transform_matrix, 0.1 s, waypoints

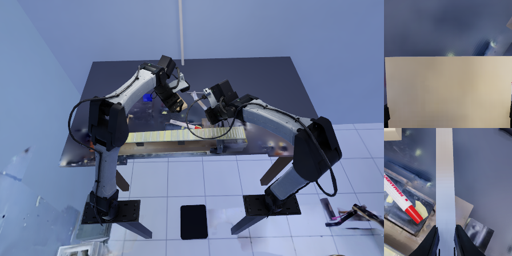R 348 -94 142, 51 28 -81, 50 -87 1, 15. L 429 67 123, 20 -26 -94, -84 -54 -3, 89. Camera -173 10 838, 55 -2 -84, -4 -100 0
right matrix: 0.703 0.498 0.508 0.348 0.411 -0.867 0.281 -0.094 0.580 0.012 -0.814 0.142; gripper: 0.015
left matrix: 0.506 -0.838 0.202 0.429 -0.796 -0.545 -0.264 0.067 0.331 -0.028 -0.943 0.123; gripper: 0.089

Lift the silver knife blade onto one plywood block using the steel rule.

right matrix: 0.667 0.542 0.511 0.357 0.433 -0.840 0.326 -0.085 0.606 0.004 -0.795 0.145; gripper: 0.009
left matrix: 0.501 -0.846 0.182 0.438 -0.798 -0.533 -0.280 0.040 0.334 -0.005 -0.943 0.115; gripper: 0.074
